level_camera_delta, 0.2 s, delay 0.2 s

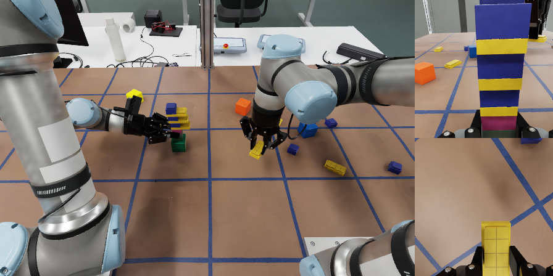R 149 539 476, -1 100 0, 82 0 -57, 31. L -109 588 597, 96 26 2, 2 1 -100, 32. Camera 668, 0 72 69, 100 1 0

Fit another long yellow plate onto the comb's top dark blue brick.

R359421566500574499469 L500500500500500500468
